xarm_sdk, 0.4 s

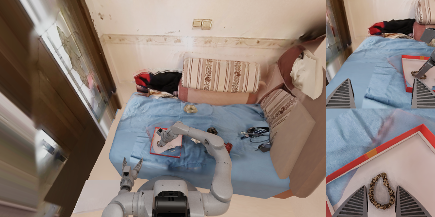R 549 65 24, 23 29 -93, 77 -64 -1, 59. L 335 257 177, 93 0 -38, -1 -100 -1, 119. Camera -119 15 1273, 66 2 -75, 1 -100 -2
right.set_servo_cartesian([548.5, 64.9, 24.2, -179.7, -21.6, 49.9])
right.set_gripper_position(416)
left.set_servo_cartesian([334.8, 257.3, 177.2, -179.0, -67.7, -1.2])
left.set_gripper_position(843)

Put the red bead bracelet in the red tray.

right.set_servo_cartesian([552.1, 63.2, 35.5, -179.8, -21.9, 49.9])
right.set_gripper_position(425)
